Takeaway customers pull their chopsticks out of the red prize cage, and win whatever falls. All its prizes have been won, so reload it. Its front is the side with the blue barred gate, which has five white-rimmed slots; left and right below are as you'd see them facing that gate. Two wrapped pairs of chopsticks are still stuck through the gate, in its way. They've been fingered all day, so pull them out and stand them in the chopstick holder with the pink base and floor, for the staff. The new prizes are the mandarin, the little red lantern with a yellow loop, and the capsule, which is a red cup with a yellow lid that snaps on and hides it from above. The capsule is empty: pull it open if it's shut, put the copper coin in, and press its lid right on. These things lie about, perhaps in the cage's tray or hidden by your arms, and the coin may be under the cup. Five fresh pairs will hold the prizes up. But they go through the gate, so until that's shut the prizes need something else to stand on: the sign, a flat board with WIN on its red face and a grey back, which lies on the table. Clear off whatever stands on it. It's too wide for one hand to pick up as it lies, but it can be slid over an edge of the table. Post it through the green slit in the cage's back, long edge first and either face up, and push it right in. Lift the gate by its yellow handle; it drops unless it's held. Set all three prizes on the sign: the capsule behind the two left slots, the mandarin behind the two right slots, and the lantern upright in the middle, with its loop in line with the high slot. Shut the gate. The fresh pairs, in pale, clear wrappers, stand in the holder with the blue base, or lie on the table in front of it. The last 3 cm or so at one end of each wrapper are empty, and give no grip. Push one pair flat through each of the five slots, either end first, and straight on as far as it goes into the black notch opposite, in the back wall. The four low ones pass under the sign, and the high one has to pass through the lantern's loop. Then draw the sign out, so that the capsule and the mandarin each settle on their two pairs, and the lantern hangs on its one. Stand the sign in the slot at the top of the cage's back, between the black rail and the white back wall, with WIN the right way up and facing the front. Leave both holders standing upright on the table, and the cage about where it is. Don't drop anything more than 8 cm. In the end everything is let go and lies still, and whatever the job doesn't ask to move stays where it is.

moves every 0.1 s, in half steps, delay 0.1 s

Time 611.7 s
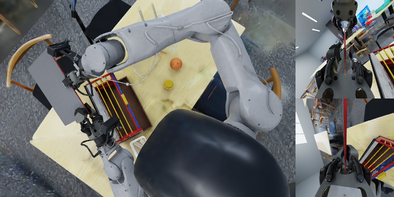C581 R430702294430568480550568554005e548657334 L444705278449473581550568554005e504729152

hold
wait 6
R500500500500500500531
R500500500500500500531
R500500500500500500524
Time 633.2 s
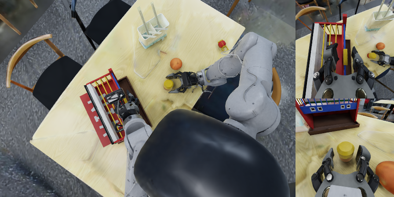C581 R527788315403516482482501598071e601699328 L476738295465557574589495545038e491730174

R497498500500500500484 L500502500500500500484
R497498500500500500484 L500500500500500500484
R498500501500500500484 L500500500500500500484
R498500501500500500484 L499500498500500500486
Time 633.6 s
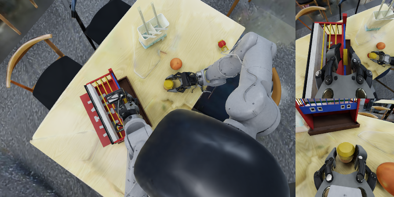C581 R526788315403516482482501598053e601699328 L476738295465557574589495545020e491730174

R500500500500500500484 L499500498500500500488
R500500500500500500492 L500500500500500500490
R500500500500500500492 L500500500500500500495
R500500500500500500492 L500500500500500500495
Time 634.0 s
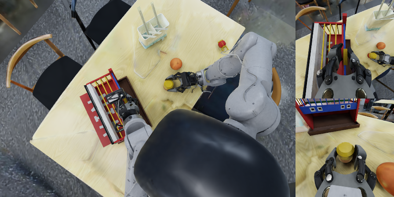C581 R526787315403516482482501598051e601698328 L476738295466557574589495545014e491730174

L499500498500500500495
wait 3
R493472492 L500488500
R486444483501496502490 L500476500
R483426483 L498470501
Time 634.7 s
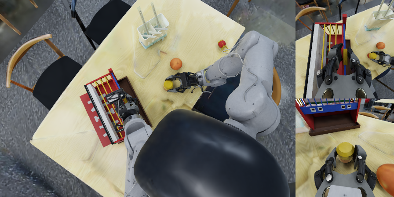C581 R525783313403517480480501598051e602695329 L476736295466557574589496545014e491730175

R471442472500494503490 L498462501
R462458456498490504490 L498454501
R456466446500488506490 L498450501
R469476464498492504490 L498464501
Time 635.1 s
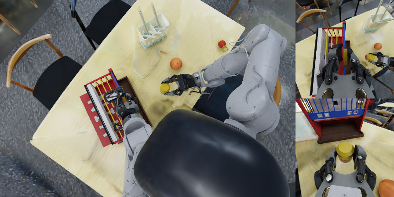C581 R519774305405515475474500597051e605690331 L476728295466558574589496545014e490729179

R466476464498492504490 L498464501
R459474453498490504490 L498456501
R452464441498486507490e497506500 L498450501
R466474461498490504490e500504497 L498464501
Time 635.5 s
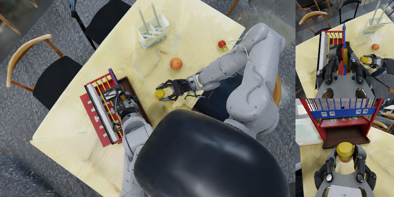C581 R512770297406513468467500595051e603690332 L476721295466558574589496545014e488728183

R469476464498492504490 L498464501
R464476452500490503490 L498456501
R456468443498488504490 L498450501
R465474459498492504490 L498464501
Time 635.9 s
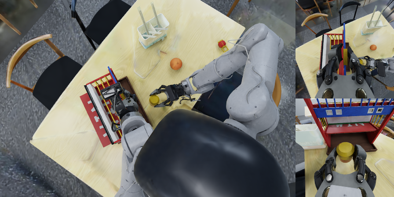C581 R506766288408512462461501592051e602691332 L476714295466558574589496545014e488727187

R471478467498494504490 L500482503e516502512
R474480470500494503490 L498492501e521504506
R477480470498492504490 L498496501
R479482476498494504490 L498496501
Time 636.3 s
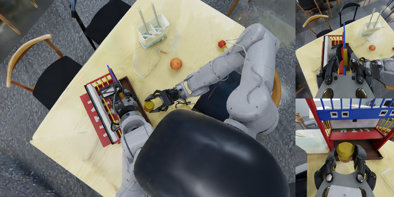C581 R501762283410510458457501591051e600692332 L476712295466558574589496544014e489727189

R483488480 L498496501
R486488483500496503490 L498496501
R488490486 Le524504503
R490490488 Le530506504
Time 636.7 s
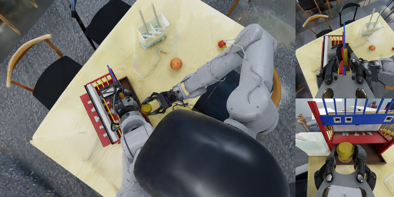C581 R499761280411509456455500590051e598693332 L477711295466558574589496544014e490727189

R490492488498498501490
R490492488
R490492488500496500490
R492492491
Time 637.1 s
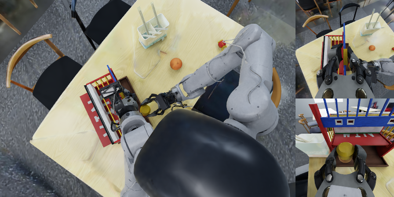C581 R497760278411509455454501589051e598693332 L476711295466558574589496545014e493728190

R495494497e505506496 Le520504501
R497496497e506506495 Le518504503
hold
hold
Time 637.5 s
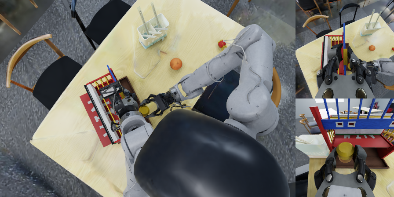C581 R496759277412509454454501589051e598694332 L476711295466558574589496545014e495728190

hold
hold
R474500485
R447502472
R456498477
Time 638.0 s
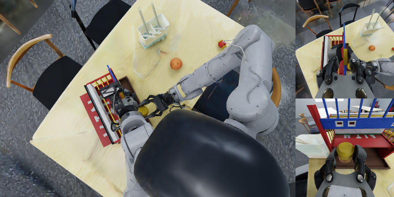C581 R492760275412510454454501589051e596695332 L476711295466558574589496545014e495728190

R455498476
R445504473
R437498467
R441498469
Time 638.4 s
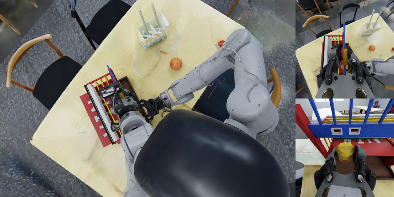C581 R483760270412510453453501588051e589700330 L476711295466558574589495545014e495728190

R459504480
R473508487e483524486
R488508495500502503514e495516491
R496504495498500501511
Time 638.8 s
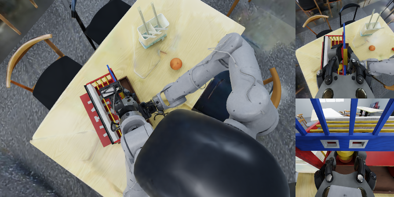C581 R477761267412509454454500589053e584704329 L476711295466558574589495545014e495728190

R500502497500500500508
hold
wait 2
R518498508
R535494520
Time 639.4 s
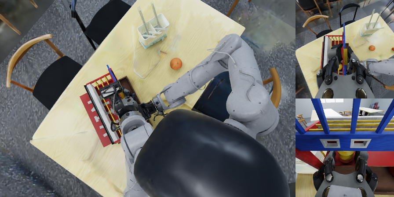C581 R477761267412508454454500589061e585704329 L476711295466558574589495545014e495728190

R554496532
R564498537
R546502526
R546506526500504497500
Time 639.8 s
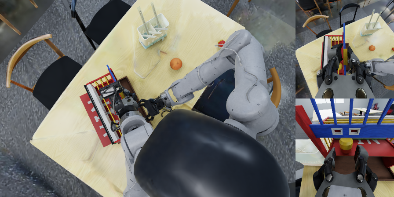C581 R488761273412509454454500589061e593699330 L476711295466558574589495545014e495728190

R556506528500506500500
R560512533500508497500
R560514533500510497509
R563512533500514497509
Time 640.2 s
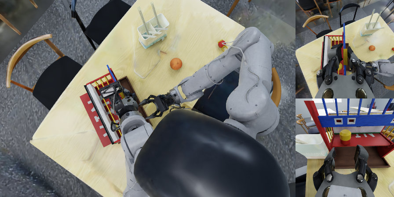C581 R498761278409508458458500591064e600695330 L476711295466558574589495545014e495728190

R568518536500514497507e549482489
R568518536500514497508e546482489
R570518538502516496507
R570518538500514494500
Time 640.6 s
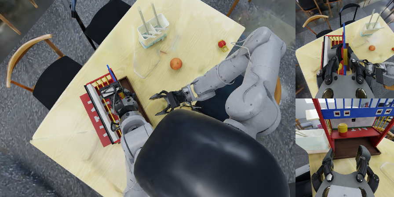C581 R511764285406509468468500595076e607692329 L476711295466558574589495545014e495728190

R568518539499514496506
R565520544500516497506
R566520543502514496500
R562520547502514496505
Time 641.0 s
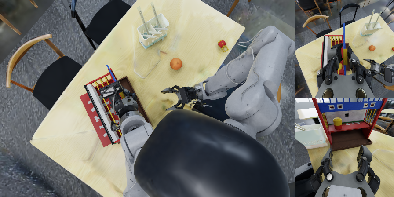C581 R522766292403510476476501597081e612688328 L476711295466558574589495545014e495728190

R557520554502516496500
R556520555502516496500
R551518556502514496500
R550518560500514497500
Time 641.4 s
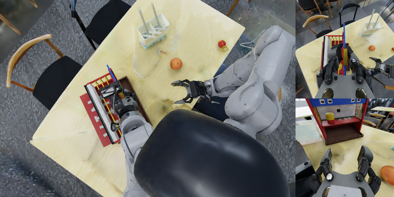C581 R532769302402512487487501599085e614686328 L476711295466558574589495545014e495728190

R545518561500514497500
R539520564502514496500
R535518568502514496500
R533516569500514497500
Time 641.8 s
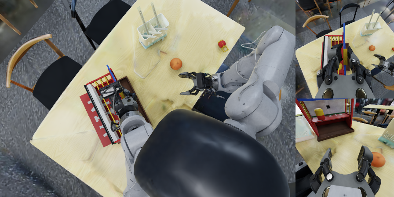C581 R540772314401514497497501600085e615686327 L476711295466558574589495545014e495728190

R530514572502514499500
R528514571502514499500e509506492
R523514563502512499500e511508491
R517512541500510497500
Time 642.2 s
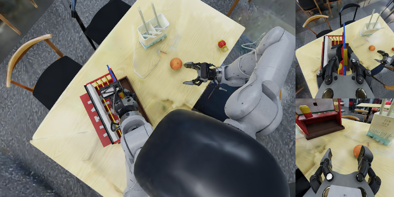C581 R546775330401515507507500600085e616686326 L476711295466558574589495545014e495728190

R515510532500508497500
R512508532500506500500
R512506532500506500500
R509506526
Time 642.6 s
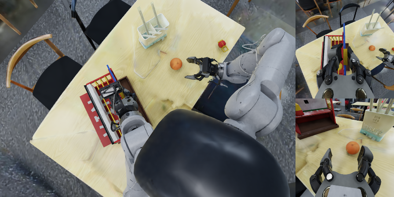C581 R549777336402516512512500599085e617687326 L476711295466558574589495545014e495728190

R507504520500504500500
R506504519
R503502513500504500500
R503502513
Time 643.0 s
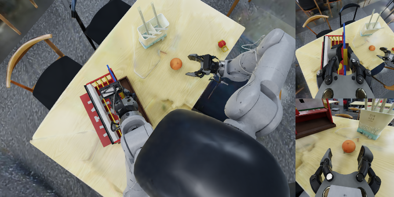C581 R550777340402516514515500599085e616688326 L476711295466558574589495545014e495728190

R503502513
R505504515500504500500
R503502513
R501502504
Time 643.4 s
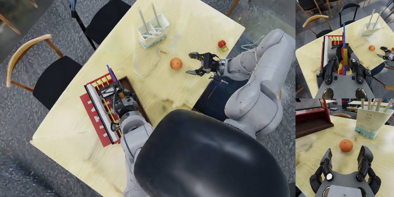C581 R551778342403516516516500599085e616688326 L476711295466558574589495545014e495728190

R500500503
hold
hold
R476518505
R457532508
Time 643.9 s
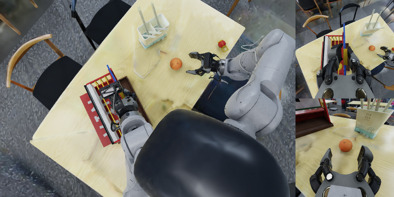C581 R551779343403517516517500599085e615690325 L476711295466558574589495545014e495728190

R461524504
R467518505
R470520505
R467518505
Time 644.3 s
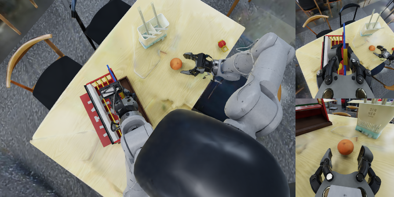C581 R543784344403517516517500599085e613695325 L476711295466558574589495545014e495728190

R474514504
R478510506
R483506504
R484504503
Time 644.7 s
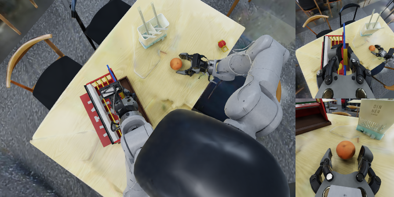C581 R539786344403516516516500599085e611698324 L476711295466558574589495545014e495728190

R487504503e505508493
R487504503e505508493
R489504502
R489506499
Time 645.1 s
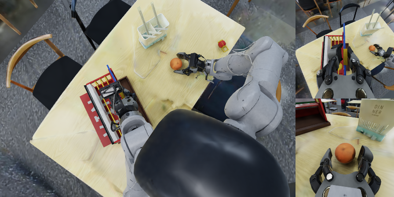C581 R537787345403516517517500599085e611699323 L476711295466558574589495545014e495728190

R493502501500500500495
R496500501500500500495
R498500501500500500490
R498500501500500500490
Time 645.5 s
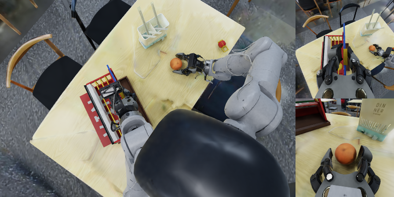C581 R536788345403516517517500599079e610699323 L476711295466558574589495545014e495728190

R500500500500500500490
R500500500500500500490
R498498501500500500490
R498498501500500500490
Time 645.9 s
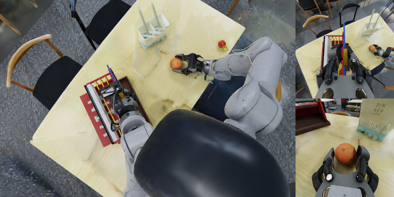C581 R536788345403517517517500599068e610699323 L476711295466558574589495545014e495728190

R500500500500500500495
R500500500500500500495
R500500500500500500495
R498500501500500500505
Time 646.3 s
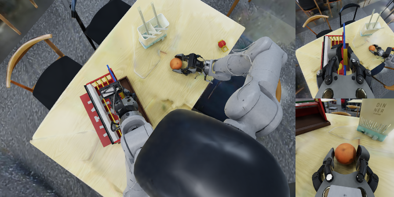C581 R536788345403517517517501599068e611697324 L476711295466558574589495545014e495728190

R498500501
hold
R489460494501496502500
R478422487500494503500
R460428479501488504500
R447456472501484504500
R440472467500484506500
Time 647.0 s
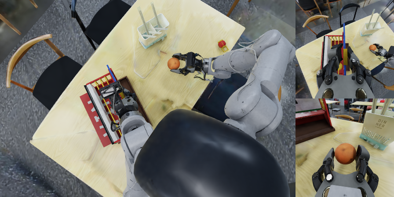C581 R529777340402516509509501600068e613691326 L476711295466558574589495545014e495728190

R439472466501484507500
R436474463501482507500
R436474463498482507500
R436474466498484507500
